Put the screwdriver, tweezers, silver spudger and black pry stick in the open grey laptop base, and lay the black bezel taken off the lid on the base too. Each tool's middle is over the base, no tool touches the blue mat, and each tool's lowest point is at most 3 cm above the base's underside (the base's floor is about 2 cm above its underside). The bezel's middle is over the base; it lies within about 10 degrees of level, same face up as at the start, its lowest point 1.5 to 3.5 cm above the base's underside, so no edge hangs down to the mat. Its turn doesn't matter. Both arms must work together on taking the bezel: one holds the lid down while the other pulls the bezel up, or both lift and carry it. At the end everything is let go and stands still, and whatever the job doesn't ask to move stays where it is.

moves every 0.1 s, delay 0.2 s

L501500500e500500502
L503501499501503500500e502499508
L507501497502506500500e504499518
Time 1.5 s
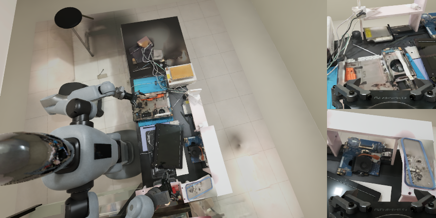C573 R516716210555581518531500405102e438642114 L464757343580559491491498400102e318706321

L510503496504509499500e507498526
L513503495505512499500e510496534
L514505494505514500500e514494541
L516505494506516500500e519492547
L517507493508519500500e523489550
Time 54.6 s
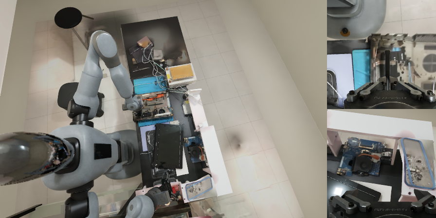C573 R516716210555581518531500405102e438642114 L452776323504600500486501599007e428624369

L501515507
L501512506501500499494
L502507504
L501506502
L502506501
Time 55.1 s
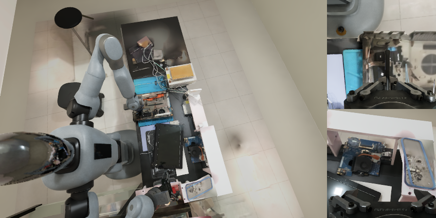C573 R516716210555581518531500405102e438642114 L452784326504600500486500599007e432629370

L501507501
L502506500
L502506500
L502506500
L502505501
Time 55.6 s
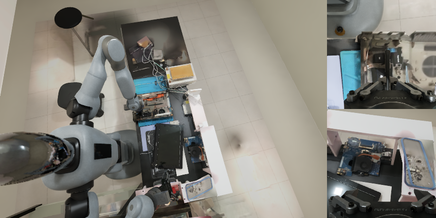C573 R516716210555581518531500405102e438642114 L452787327504600500486500599007e434632370

L502502501500500500519
L502500500500500500519
L502500500500500499515
L502500500500500499505
hold
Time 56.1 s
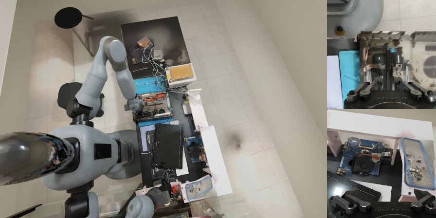C573 R516716210555581518531500405102e438642114 L452788327504600500485500599022e435633370

hold
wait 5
R496509507499496502460 L500489500
R491519513498493503460 L500478500
R488527516497491504460 L508476496500501500511
R485530518497489505460 L515478494500502501511
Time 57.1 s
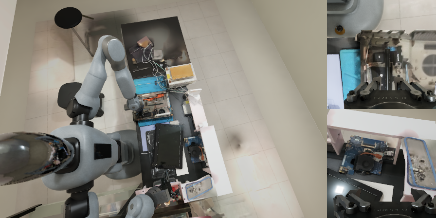C573 R516717212554582519533500406093e439642114 L452787327505600500485500599025e434632370

R484531518496489505460 L521479493500502501508
R490520511497493504460e514483514 L517486497
R491520512498493504467e515482516 L522495495500502499500
R491523514497491503481 L528501491500503501500
R486529516496490505495 L536501488500504501500
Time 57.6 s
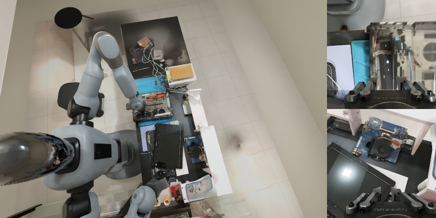C573 R509730220545586523549498413019e448637120 L458776324503600500487501599036e431623367

R491520511497493504500 L526501493
R492519512498493503500e519488521 L525501493500502500500
R490524517497491503500e524487527 L528501490500503501500
R486530516496489505500 L537500488500504500500
R491520511498493504500 L525501492
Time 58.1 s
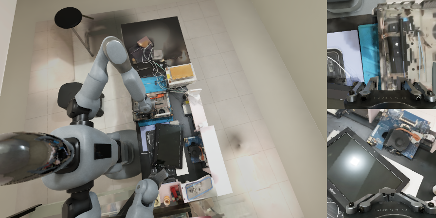C573 R504740228536590526561498421000e458632129 L469777319500600499492501600036e441625362

R493519511498494503500e519493524 L525501492500502500500
R491524517497491503500e525493533 L528501489500503501500
R488531517496489504500 L537500487500503500500
R492521511498493503500 L526501492
R497520510498496502500e517502524 L526501492500502500500
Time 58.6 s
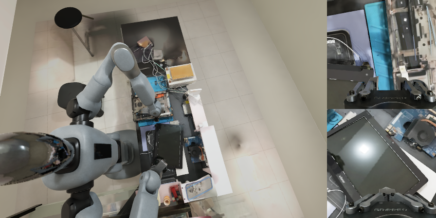C573 R498754237525593526575499434000e471629144 L485778313499600499499501600036e451626353

R499526514498496502500e521504531 L530501489500503502500
R498532514498495502500 L539500486500503501500
R501531511499497501500 L538500488500503500500
R504527508 L532501489
R505522506 L527501491500502500500
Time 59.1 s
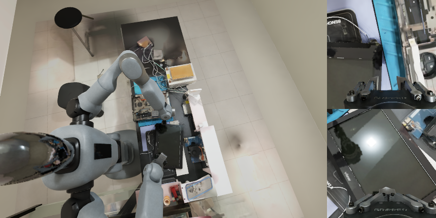C573 R496766243519595526581500441000e481633156 L499779308496600499504501600036e459630345

R504518505 L522500492
R503514504 L518499494500501500500
R503512503 L512502496
R503510503 L508504497
R503508502 L505504498e505501492
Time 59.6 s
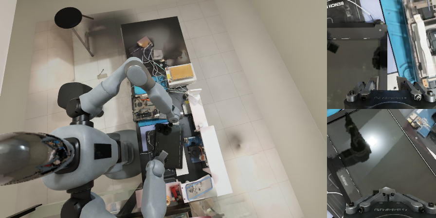C573 R498776247518595526581500441000e487640162 L509779304495600500507501600036e464633339

R503507502 L505503497e504500492
R502506502 L505503500500501500500
R501506502 L505503500
R502505502 L504503499
R502505502 L504502499
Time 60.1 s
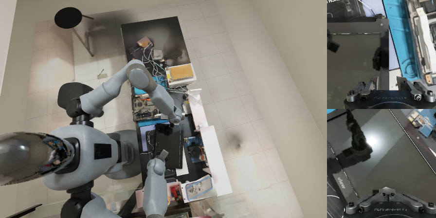C573 R499779248518595525581500441000e488643165 L511781303495600499508501600036e466634337

R501504501 L503501499
R500502501 L502500499
L501500498
hold
hold
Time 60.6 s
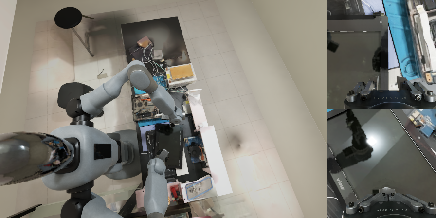C573 R499781248518595525581500441000e489644166 L512782303495600499508501600036e467636336

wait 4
R500505499 L500506500
R500510499 L499511500
R499512499 L498513500
R499512499 L499512500
R500510499 L500510500
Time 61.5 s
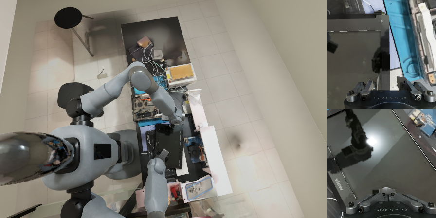C573 R499783248519595526581500441000e490646166 L512784303495600499508501600036e468637336

R500508499 L500507501
R500506499 L501505501
R500505499 L501505501
R500503499 L500504501500500500491
R499503499 L499504501500500500491
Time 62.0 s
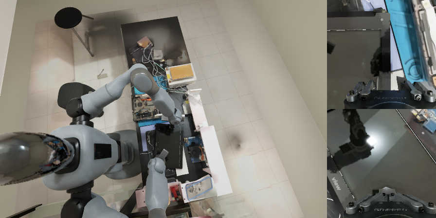C573 R499787249519595526581500441000e491649168 L512789302495600499508501600036e469640335

R499503498 L499504502500500500467
R499503498 L499503504501500500471
R498503498 L498502504501499500483
R498503498 L498502503501499501487
R499503498 L498502503501500501487
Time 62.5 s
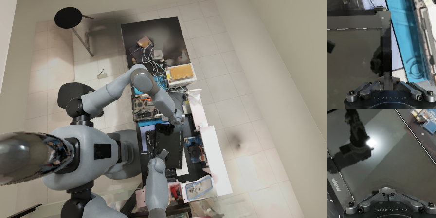C573 R499787249519595526581500441000e491649168 L512789302495600499509502600014e469641335

R498503498 L498502503500500500487
R498503498 L498498503
R498503498 L498493503
R498503498 L498487503
R498503498 L498484503
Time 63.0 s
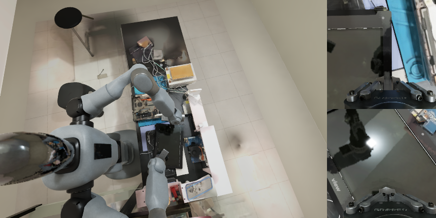C573 R499787249519595526581500441000e491649168 L512789302496600498508502600014e469640336

R498503498 L499486503
R498503498 L500490503
R498503498 L500492501
R498503498 L500492499
R498503498 L500492499
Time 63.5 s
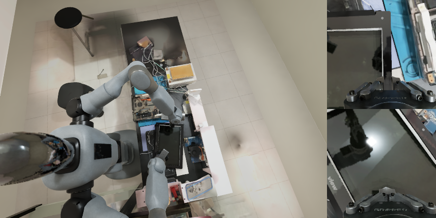C573 R499787249519595526581500441000e491649168 L512783303495600499508501600014e467636336

R498503498 L500493499
R498503498 L500493499
R498503498 L500493499
R498503498 L500494499
R498503498 L500496499
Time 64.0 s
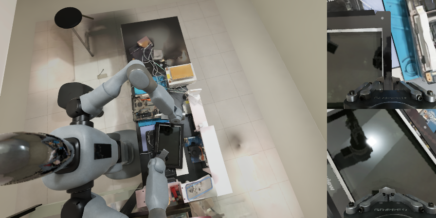C573 R499787249519595526581500441000e491649168 L512781303495600499508501600014e466634337

R498503498 L500498499
R498503498
R498503498 L500498499
R498503498
R498503498
R498503498
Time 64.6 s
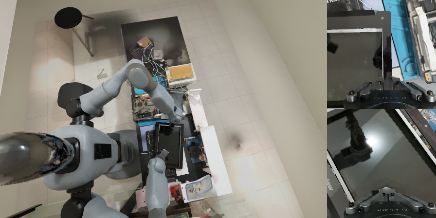C573 R499787249519595526581500441000e491649167 L512780303495600499508501600014e466633337

R498503498
R498503498
R498503498
R498503498
R498503498
R498503498
R497494495 L500494500
R495485493 L500489500
R494473492 L501487501
R493467491 L500489501
R494470493 L500491501
R494469493 L500494506501504500490
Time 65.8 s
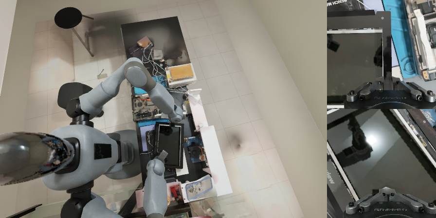C573 R498782246518595525581500441000e489645165 L512776303495600499508502600014e465631337

R493466492 L500496511500508500490
R494468494 L500497510499507499490
R493468494 L500499515500509499490e495493502
R492466493 L499500519500514499490e496492500
R494470495e480472493 L498501520501511499490
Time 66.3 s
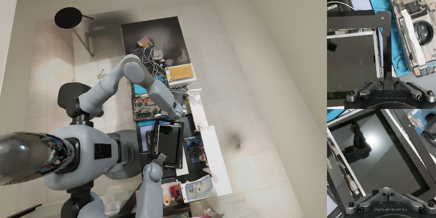C573 R495765242518595525581500441000e480632156 L512772307496600499518501598014e462629341

R496477496e483473499 L497501523500512500490
R496481493 L498501526500517499490e493494505
R497489496 L499501529500517499490e494490500
R498496499 L499500530500518499490
R498500499e498488510 L499501531500518499490
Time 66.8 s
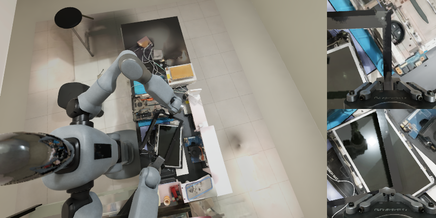C573 R493753239519595525581500441000e472621152 L512773318498600500545501589014e458627343

R498500499e497486512 L499500531500517499490e497489494
R499500498 L500500529500517498490e499487488
L500499534501518498490
L498500532500518499490
Re498489511 L499500532500518499490
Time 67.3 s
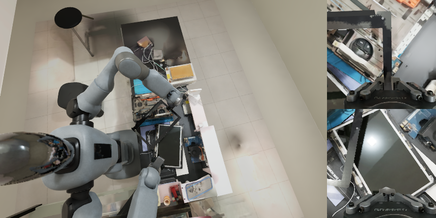C573 R492752239519595525581500441000e471618154 L512773333501600500573499569014e456623343

Re498488512 L499500531501518499490
L499500532501517499490
L500503528500515499490
L500507525500513499490
L499506515500508499490
